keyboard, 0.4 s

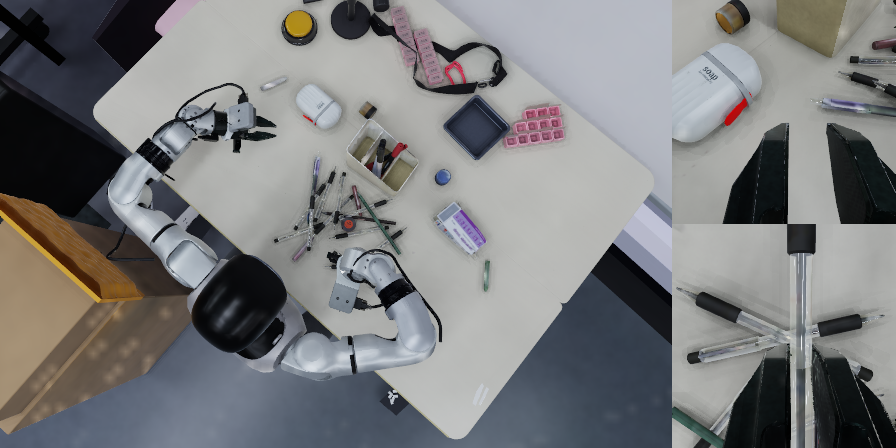R 20 1253 27, -3 99 -13, -96 0 29, 8. L -148 1195 330, 86 51 1, 1 -1 -100, 17. Camera 1328, -1 99 11, 100 1 0

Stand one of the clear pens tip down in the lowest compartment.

R> d12 r48 w42 i10 l1 x8 L> x1
